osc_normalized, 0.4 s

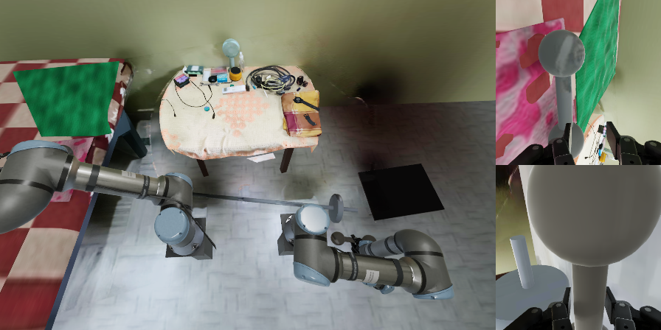R 30 -672 35, 89 17 -42, -44 6 -90, 42. L 321 975 675, 85 -26 -45, 46 -2 89, 45. Camera -199 -15 1469, 48 -2 -88, -5 -100 -1

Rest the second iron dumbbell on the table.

[-0.001, 0.006, 0.000, 0.002, -0.001, 0.004, 0.95, 0.000, 0.000, 0.000, 0.000, 0.000, 0.000, -0.01]
